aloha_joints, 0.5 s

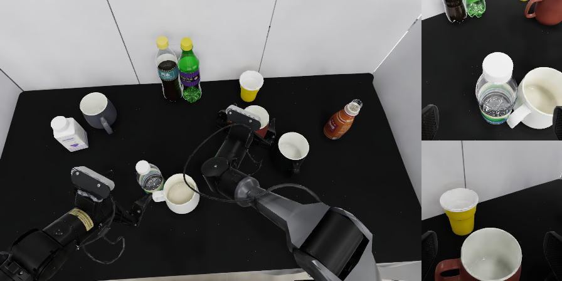R joints 42 114 -72 94 -67 -58, 444 -157 143, 83 -48 -29, -50 -87 2, 101. L joints -35 59 -40 7 26 -7, 260 148 174, 65 -39 -65, -51 -86 0, 101. Camera 88 -27 757, 43 -2 -90, -5 -100 0
[-0.604, 1.021, -0.692, 0.118, 0.451, -0.116, 1.00, 0.734, 1.987, -1.263, 1.648, -1.176, -1.007, 1.00]

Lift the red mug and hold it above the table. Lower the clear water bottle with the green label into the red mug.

[-0.601, 1.168, -0.677, 0.143, 0.291, -0.139, 1.00, 0.687, 2.062, -1.250, 1.578, -1.137, -0.912, 1.00]
